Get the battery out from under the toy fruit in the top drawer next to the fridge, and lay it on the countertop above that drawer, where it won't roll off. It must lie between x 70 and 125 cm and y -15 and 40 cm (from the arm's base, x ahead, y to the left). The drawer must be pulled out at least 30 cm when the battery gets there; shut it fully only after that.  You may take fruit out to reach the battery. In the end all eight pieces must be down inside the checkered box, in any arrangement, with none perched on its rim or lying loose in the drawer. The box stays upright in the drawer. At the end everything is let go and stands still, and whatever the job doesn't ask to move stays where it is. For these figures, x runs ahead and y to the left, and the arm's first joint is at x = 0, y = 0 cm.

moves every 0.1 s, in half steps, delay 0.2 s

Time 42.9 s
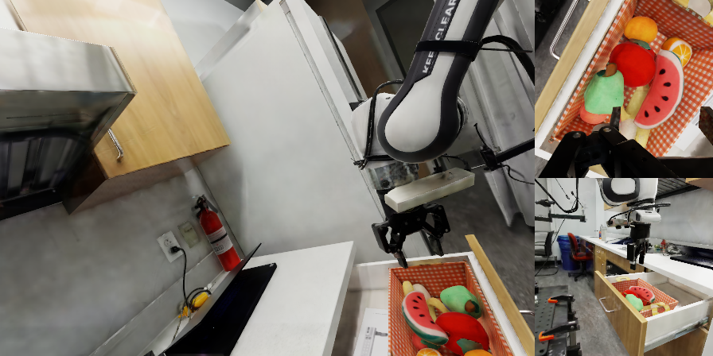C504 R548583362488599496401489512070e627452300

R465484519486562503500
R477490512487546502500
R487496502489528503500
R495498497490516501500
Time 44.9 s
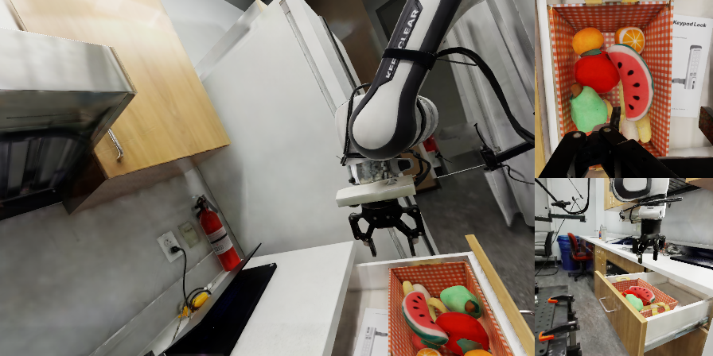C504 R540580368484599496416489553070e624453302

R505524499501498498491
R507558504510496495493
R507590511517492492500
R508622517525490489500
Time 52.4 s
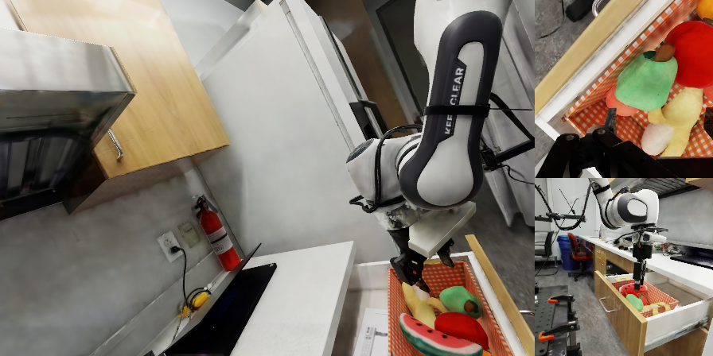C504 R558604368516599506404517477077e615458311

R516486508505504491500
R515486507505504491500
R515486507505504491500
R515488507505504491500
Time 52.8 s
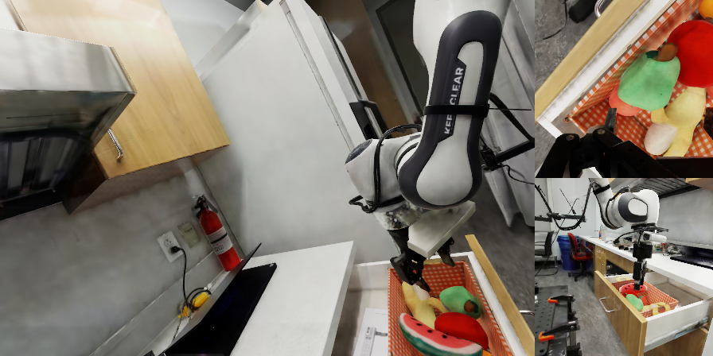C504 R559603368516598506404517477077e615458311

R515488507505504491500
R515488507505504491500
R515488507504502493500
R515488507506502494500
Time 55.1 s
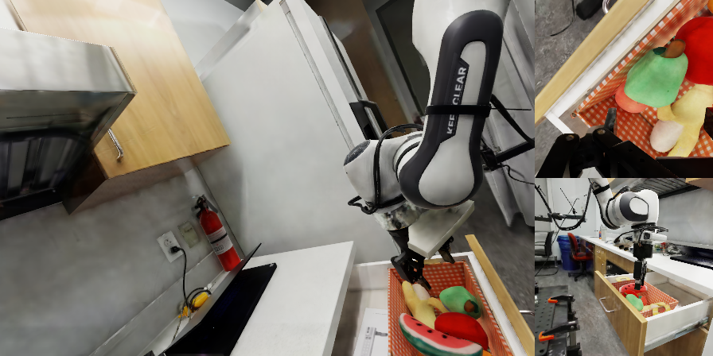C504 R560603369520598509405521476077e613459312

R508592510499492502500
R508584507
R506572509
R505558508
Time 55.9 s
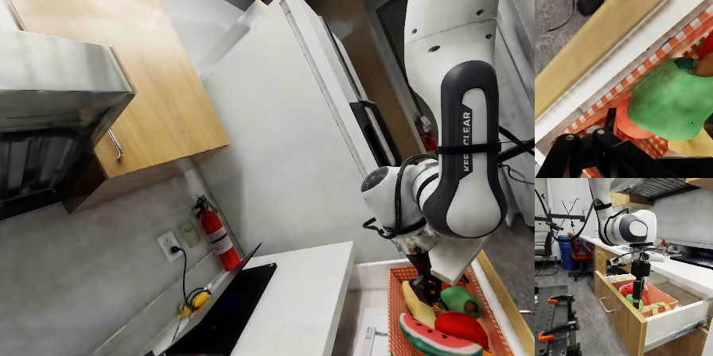C504 R564620370520598509407522471077e606465319

R492512505503500502460
R492510505503500502460
R498512503501502503460
R498512503501502503460
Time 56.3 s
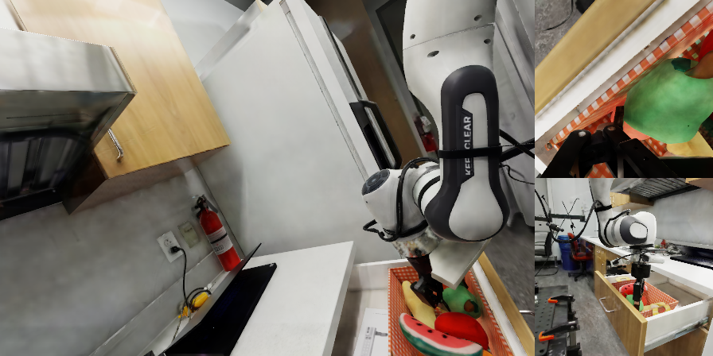C504 R563621371520598509407522471058e605465319

R498512503501502503460
R498512503501500503460
R498512503
R498512503
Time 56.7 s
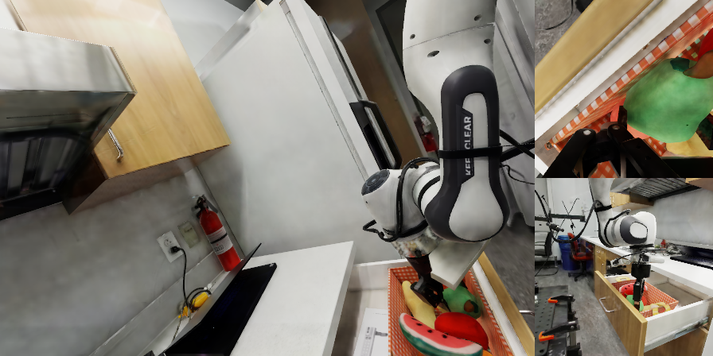C504 R563621371520598510407522472058e605466319

R498512503
R498512503
R499512502
R499510502
R500506500
R502504501
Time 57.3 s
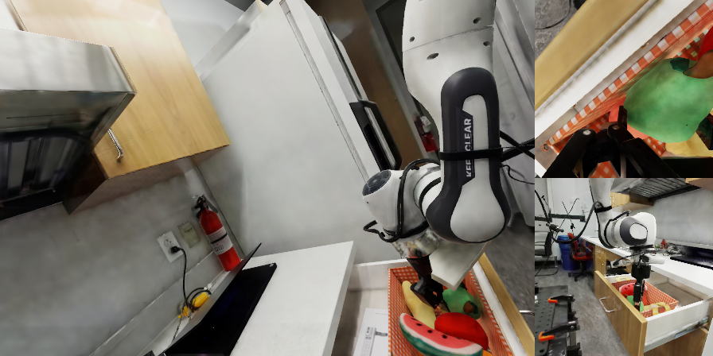C504 R563622371519598510406521472058e604466320

R502504501
R502504501
R502504501
R502504501
R502504501
R502504501
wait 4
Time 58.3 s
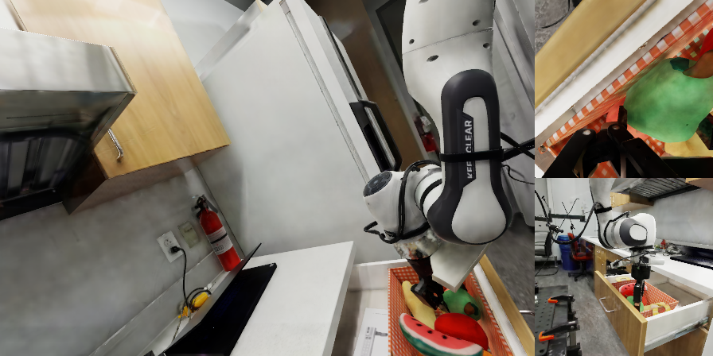C504 R563622371519598510406521471058e604466320

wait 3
R502486501
R502472501
R502444501
R500416500
R501378498498496499490
R502350492498490499490
R481346481496486500490
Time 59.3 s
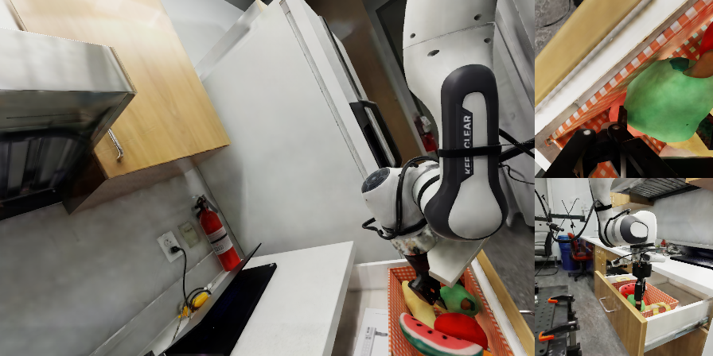C504 R563615374519597512407522472058e609463316

R461350472495482501490
R418380462495480501490
R381406458493478500490
R349430455494478499490
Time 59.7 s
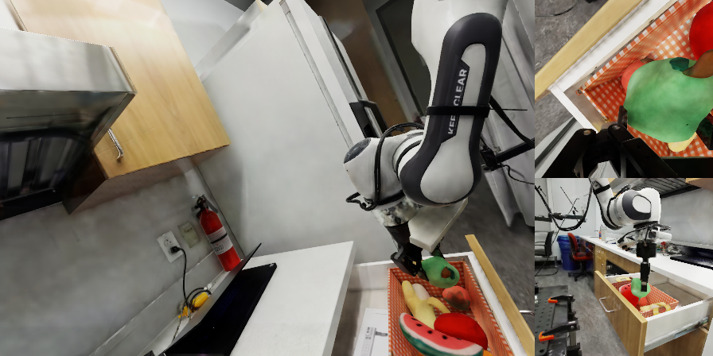C504 R556595374517597514409521465058e614458310

R329444457492478498490
R320452461492478498490
R315458465490478497490
R314464467490478497490
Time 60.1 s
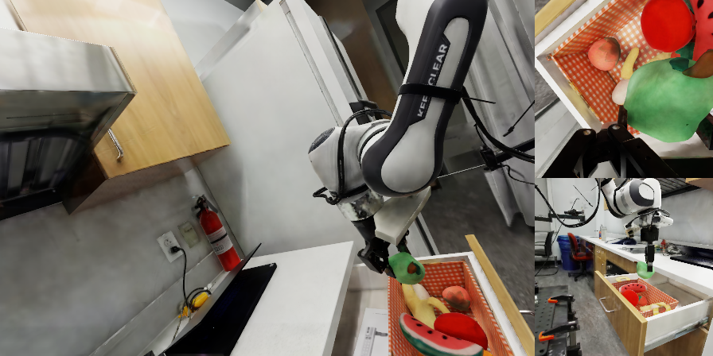C504 R536587370516597517412522457058e611459308

R312468467490478497490
R310474466490478497490
R306478464489476498490
R305482463488476497490
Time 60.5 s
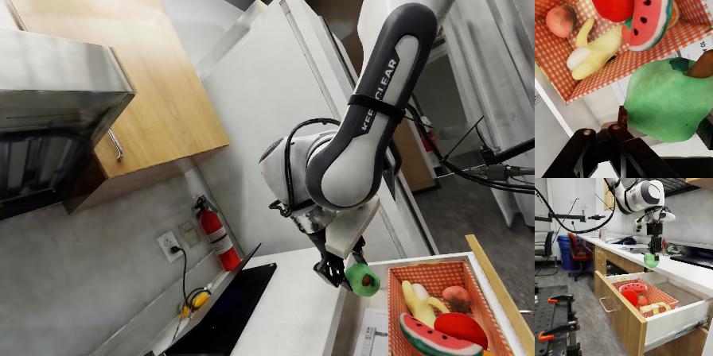C504 R511582368514597519417522449058e599466311

R304484465489476495490
R321486467490478497490
R335488468490480497490
R377510472489484498490
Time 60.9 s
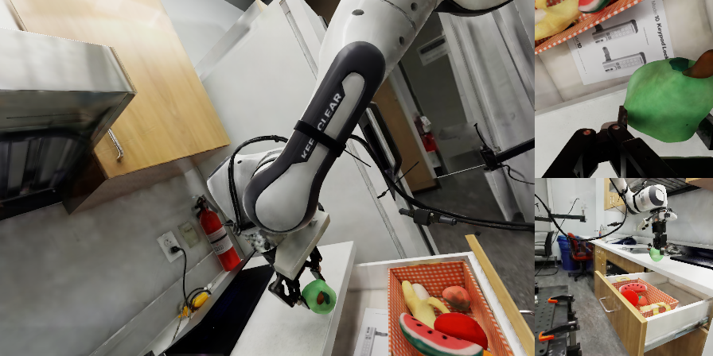C504 R486579366513597520423523441058e585479313

R410526476491488499490
R445536478491492499490
R469536479491494499490
R479524478491494499490
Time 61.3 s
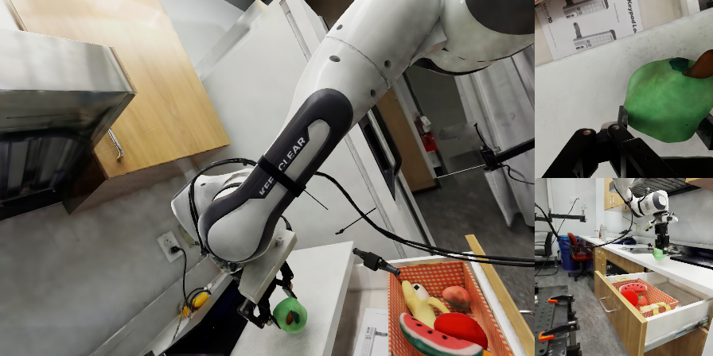C504 R471585365513597520425523437058e575492315

R482514475491494499490
R486508473493494500490
R489506472491494499490
R489506472491494499525
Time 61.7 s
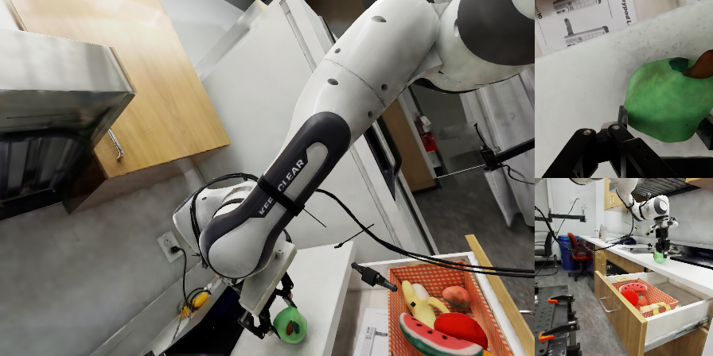C504 R471587366513597520425523437058e573496315

R489506472491494499525
R489506472491494499525
R489504472493494500518
R486494473493494500509
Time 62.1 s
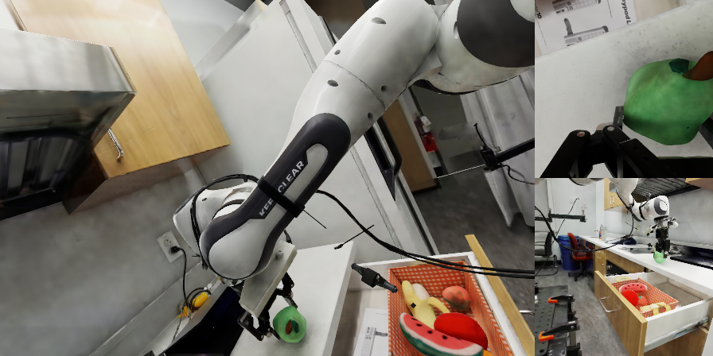C504 R471589365514597519426523437078e573497315

R488488474495494501500
R486472473495496501500
R486458473493496500500
R488426469493498500500
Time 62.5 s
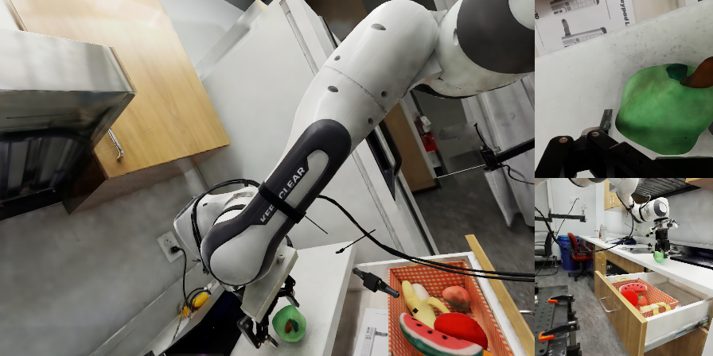C504 R470590365513597519426523436083e572498315

R491400464493498500500
R521398466493506500500
R552404468493514500500
R603432476493526500500
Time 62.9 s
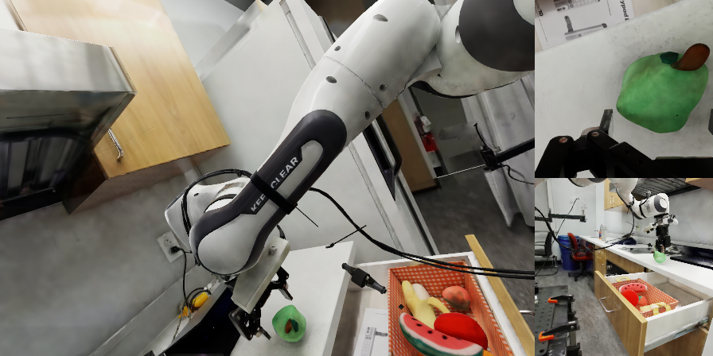C504 R468581365513597520426523437083e573495315

R649456483494538499500
R688474488494546499460
R709482487495550501460
R721484482496552502460
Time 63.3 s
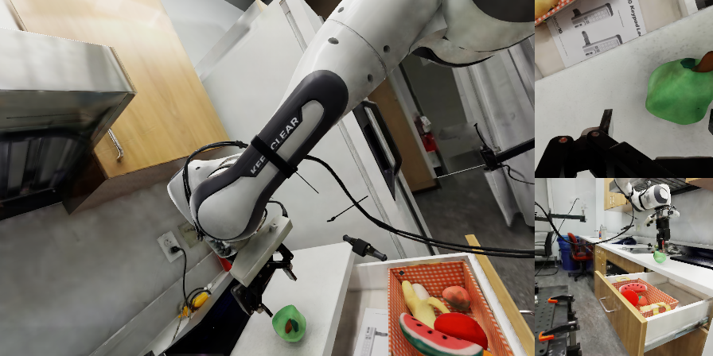C504 R484574368517597518416523452075e583482314

R725484475497552505460
R726484471499554506466
R723484467499554506476
R712504467499552506485
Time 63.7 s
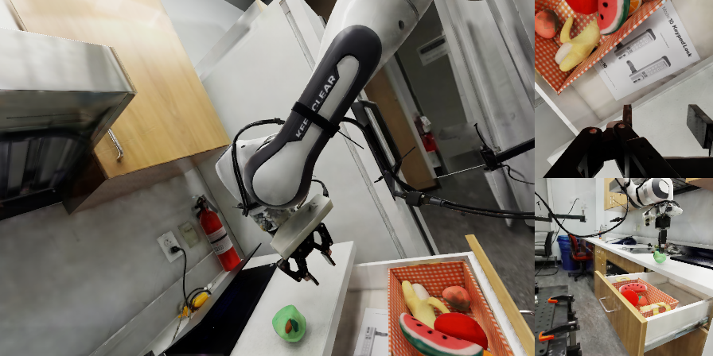C504 R513574372521597514406524476037e598467311

R697526468498550508495
R663572466498542508500
R636612465498534508500
R602630463498528508500
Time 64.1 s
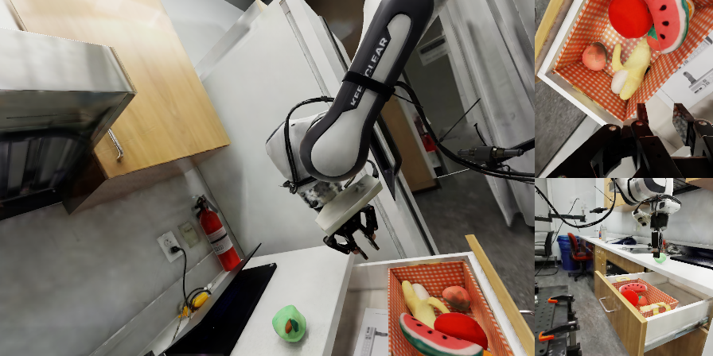C504 R539580374523597510403523499027e609459309

R581632467499522506500
R555600475500516504500
R537572481498512503500
R520536486501508503500
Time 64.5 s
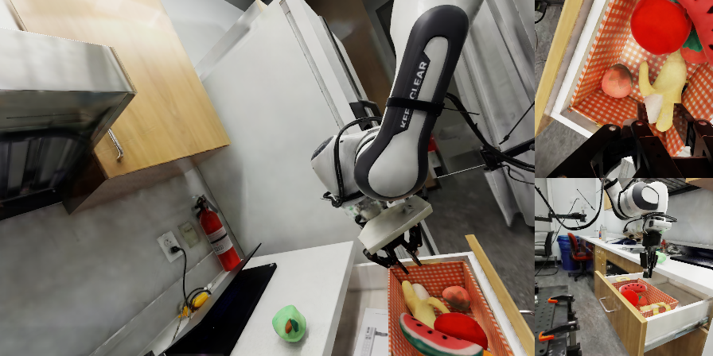C504 R551599371522597507403522509027e610460310

R510512487
R506498487
R506492487
R506492487
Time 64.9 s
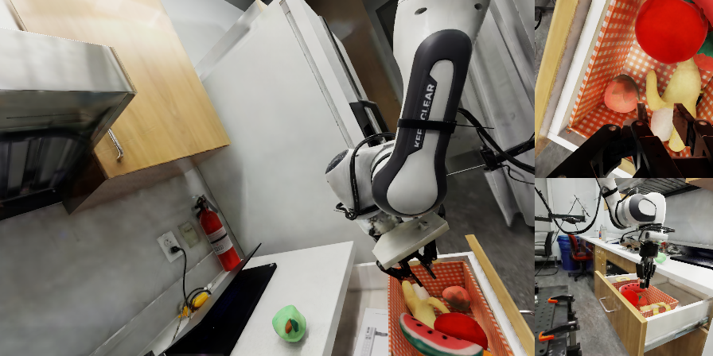C504 R553603371522597506403522511027e608461312

R506492487
R506492487
R506492487
R506492487
R506492487
R506492487
R505492489
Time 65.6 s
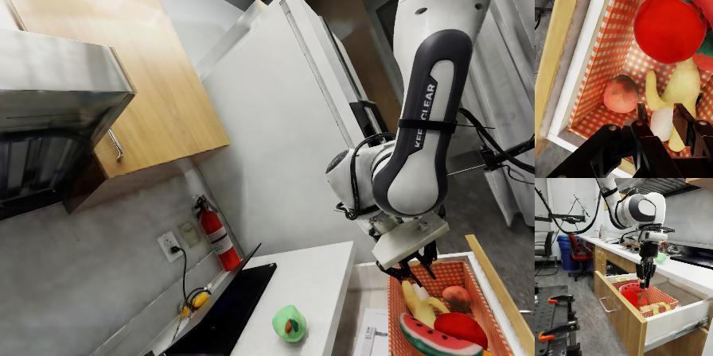C504 R553603371522597506403521512027e608461312

R502494492
R500496493
R499498495
R498498496
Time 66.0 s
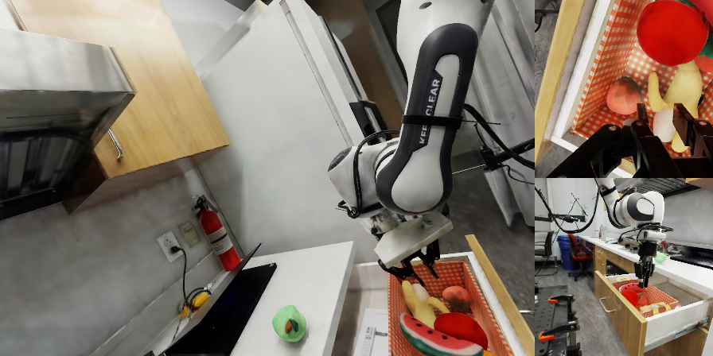C504 R553602370521597506403521512027e609460311

R498498496
R497498498
R497498498
R498498496
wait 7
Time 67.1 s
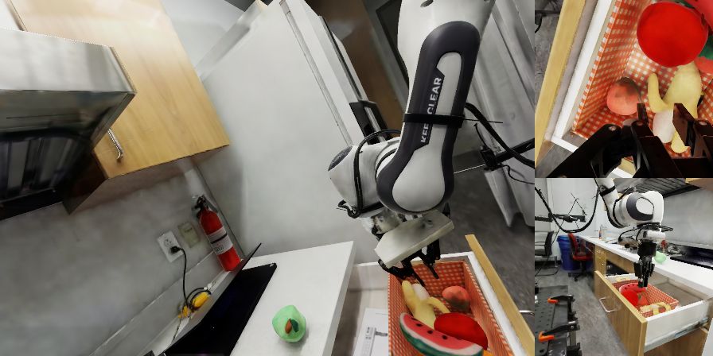C504 R553602370521597507403520512027e610460311

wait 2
R502514501
R502530501
R503562502498498499500
R503592507
R504604509498496499500
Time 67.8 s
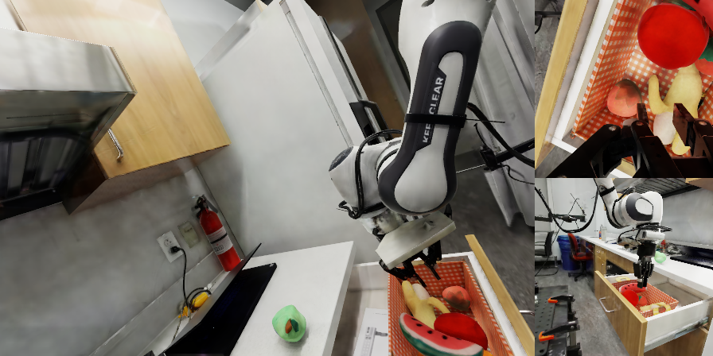C504 R554603369521598507403520511027e608461312

R506604513
R507588519
R506570520
R505554522
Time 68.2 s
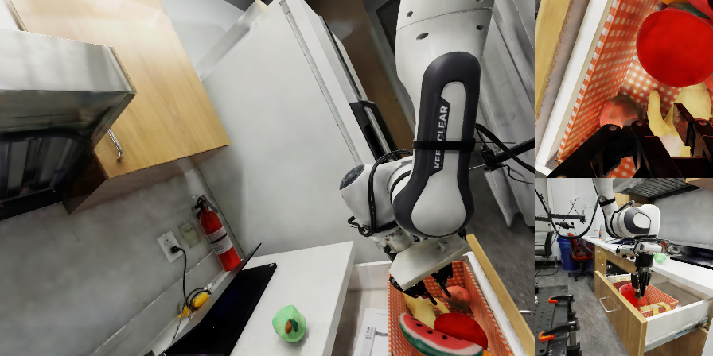C504 R555616368521598506403521509027e603465315

R503546523
R503544523
R503544523
R503544523
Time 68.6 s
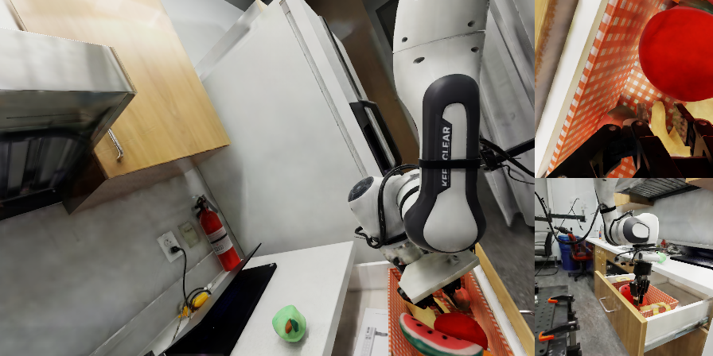C504 R556622368521598506403521509027e600468318

R503546523
R502544524
R502544524
R499536525
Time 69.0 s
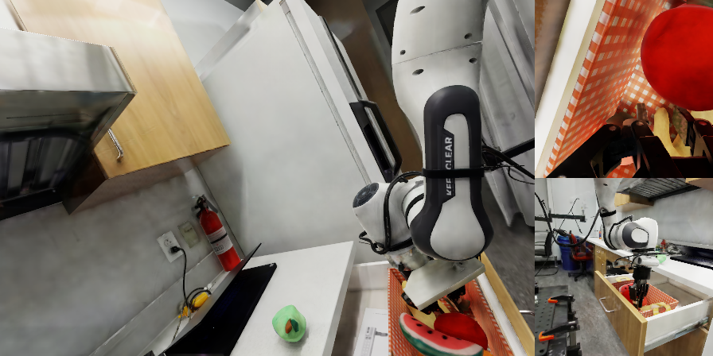C504 R557627368521598506403521509027e598470319

R499528525
R497520524503500499473
R497516524503500499473
R496514521502502501477
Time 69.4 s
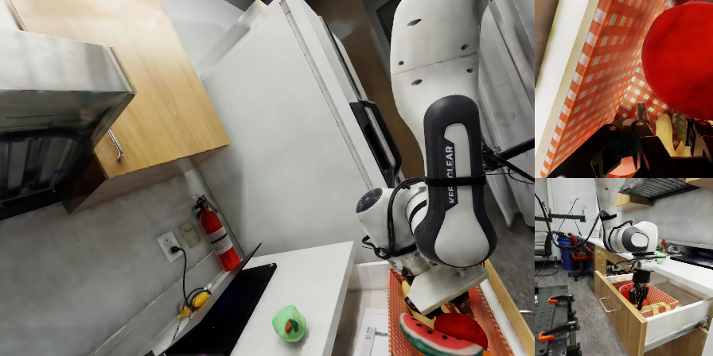C504 R558629368521598506403521509019e596471320

R496516521500502500486
R498516520
R498516520
R498516520
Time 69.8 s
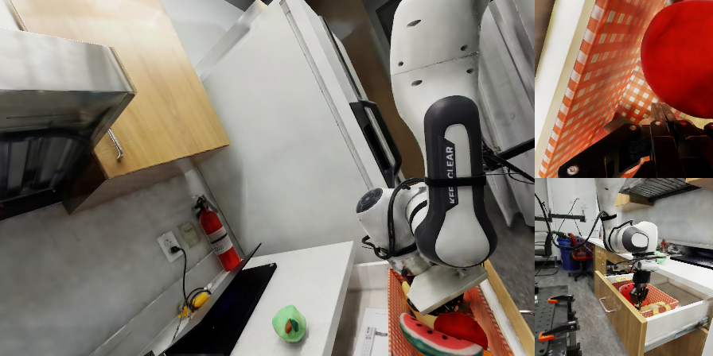C504 R557629368521598506403520509000e596472320

R498516520
R496516519
R497514517
R497512512
R499508506
R499504502
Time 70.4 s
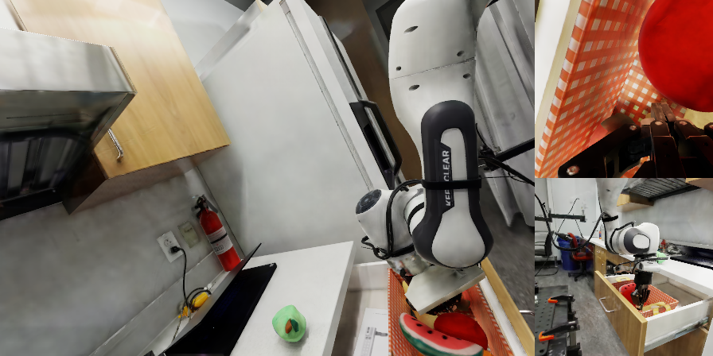C504 R557630370521598506403521510000e596473321

R497500501
hold
hold
hold
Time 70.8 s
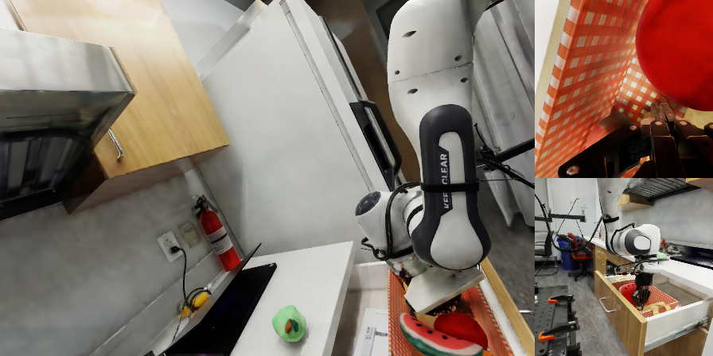C504 R557631371521598506403521510000e595473322

hold
hold
hold
hold
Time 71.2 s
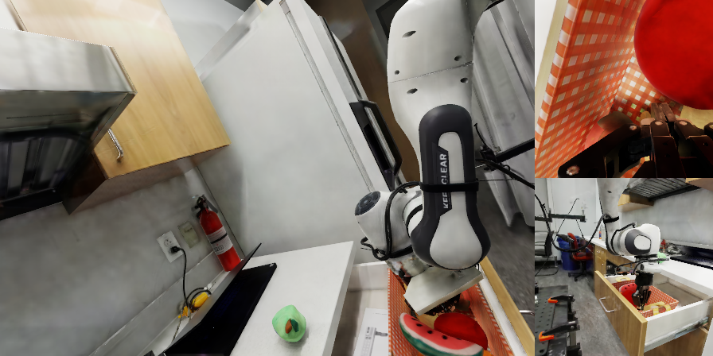C504 R557631371521598506403521510000e595473322

R496500500
R488500500
R483500501
R477500500
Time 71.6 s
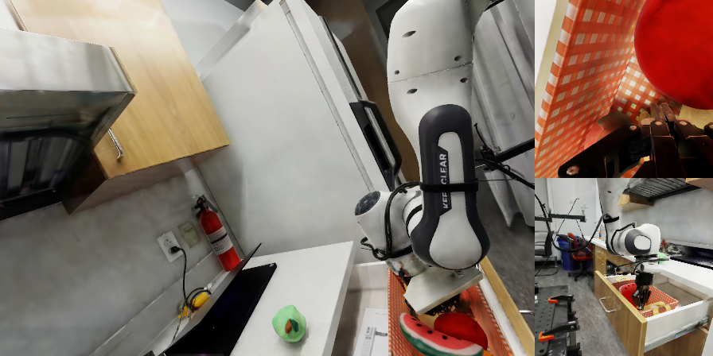C504 R557630371521598506403520510000e595474322

R476500497
R474498496
R483498494
R488498493
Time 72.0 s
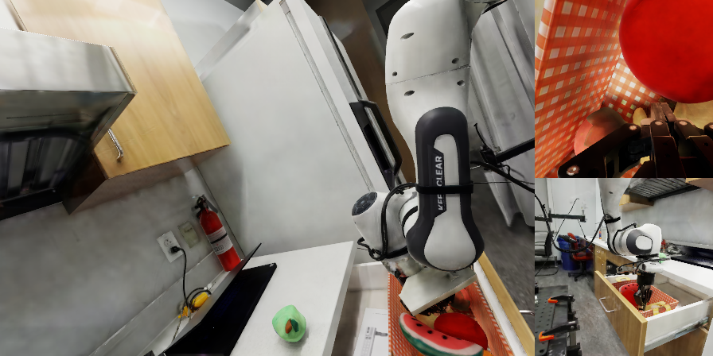C504 R554630372520598507402519510000e594474322

R492486493
R494474491
R492452490
R491430488
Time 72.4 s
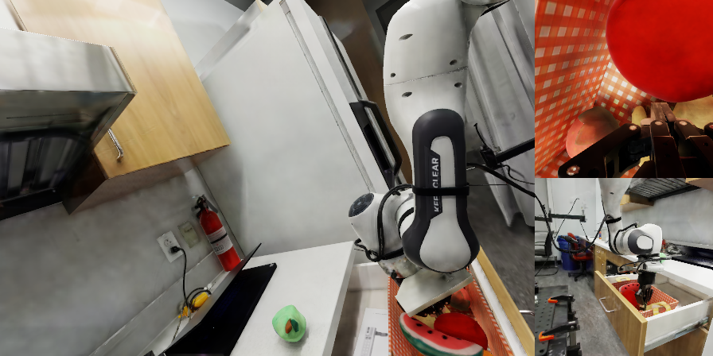C504 R552630372520598507402519510000e594474322

R496414484
R505404480
R515412476
R524426472
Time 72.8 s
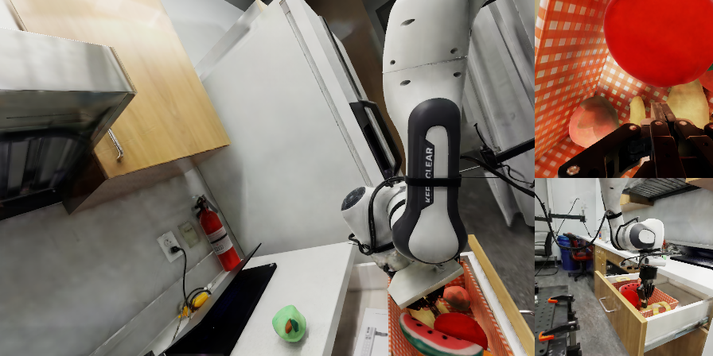C504 R550622373520598507402520510000e597471320

R525448471498500499527
R524466472498500499527
R520478475498500496524
R518484478498500496514
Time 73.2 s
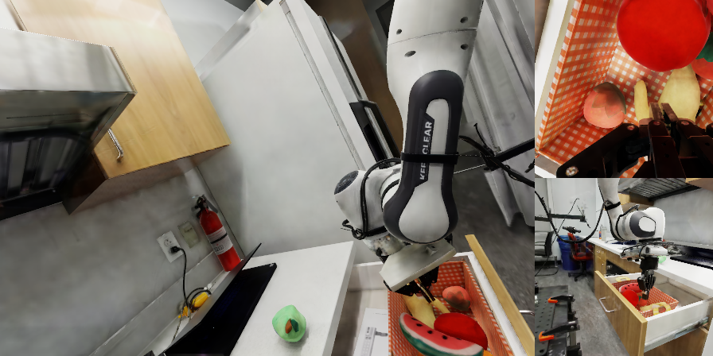C504 R551615372520598507402519510017e601467317

R514486481498500496505
R513486482
R513486482
R513486482
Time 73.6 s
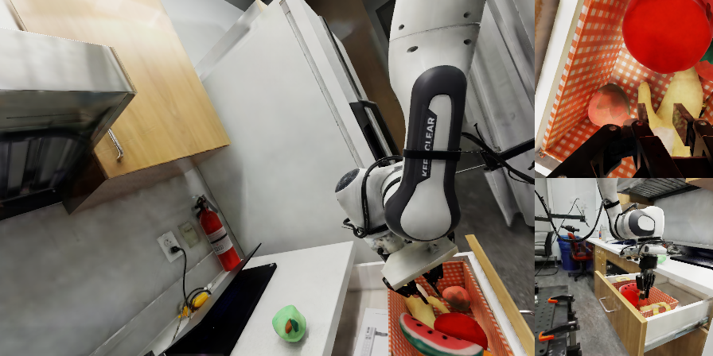C504 R552615372521598507402520510026e602466316

R513486482
R509486485
R507488488
R504492493
R502496497
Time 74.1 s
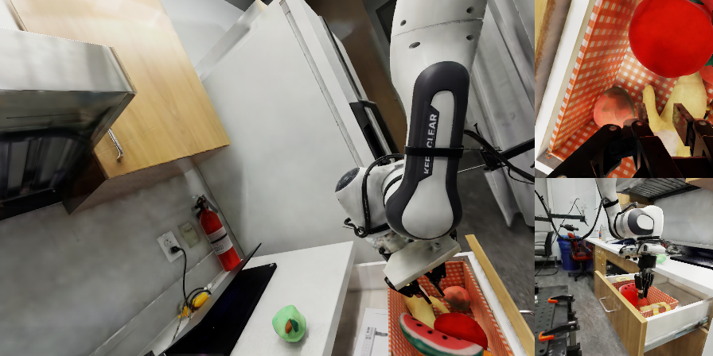C504 R553613370522597506403521509026e602465315

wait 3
R503510502499498502500
R507520504
R508534510497494505500
R508548517498492508500
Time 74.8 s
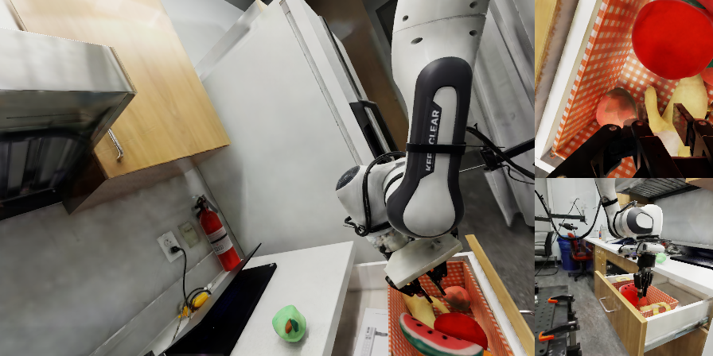C504 R554613370522597506403521509026e603465315

R506554520498492508500
R505556519499494506500
R500552516
R496548514
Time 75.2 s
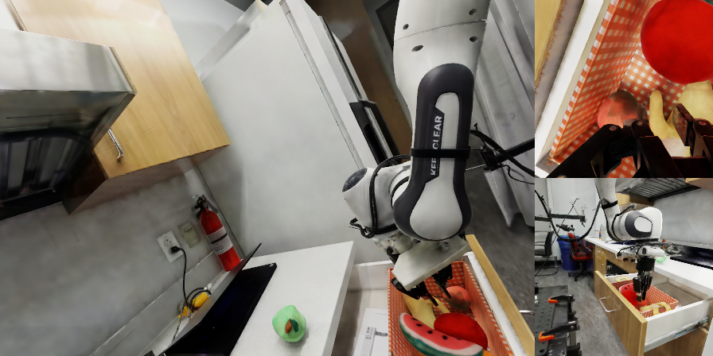C504 R556618370520598505402520505026e602466317

R494546513
R494544513
R496544514
R497544517
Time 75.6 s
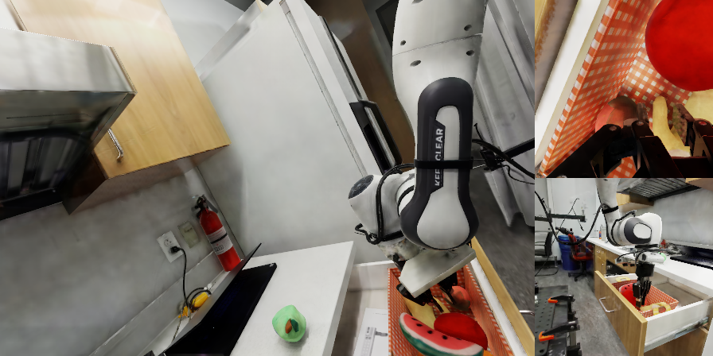C504 R557622370520598505402520504026e600468319

R497544517
R498544520
R498544520
R496542521
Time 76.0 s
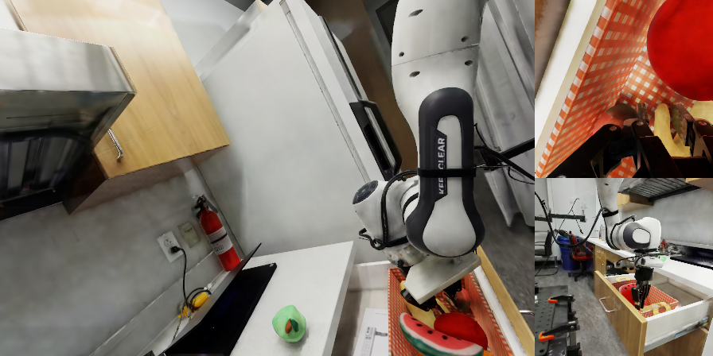C504 R558626370520598504402520504026e598470320

R495536520
R492528521
R491522523
R491518523
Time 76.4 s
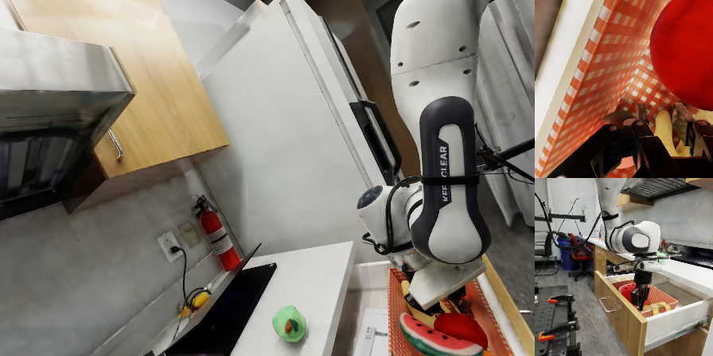C504 R558629370520598504402519504026e597472321

R491518523
R491518523
R492518521
R492518521
R492518521
R492518521
R490518520
R493518519
R494514513
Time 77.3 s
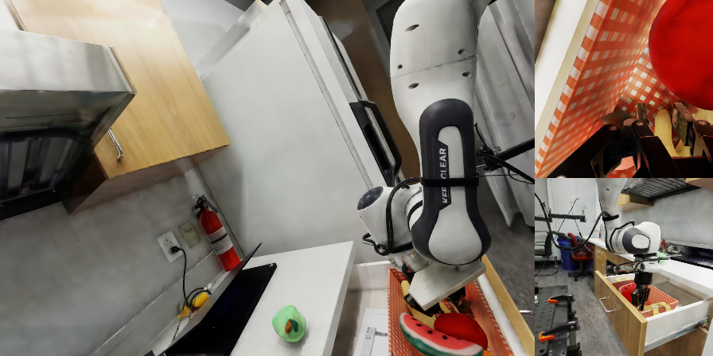C504 R558630371519598505402519504026e597472322

R497508510
R496506507
R496504507
R496504507
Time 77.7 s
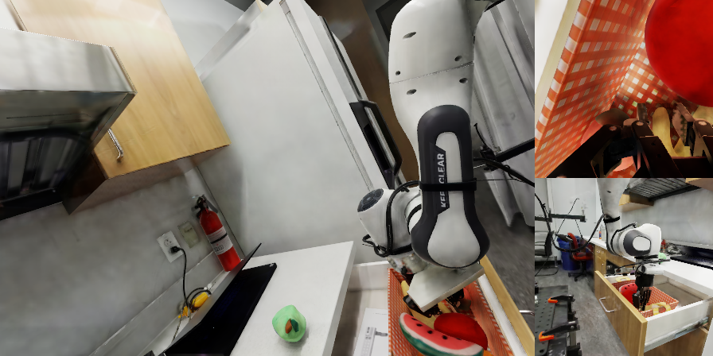C504 R557631372519598505402518504026e596473323

R496504507
R497504505
R499504506
R500504504
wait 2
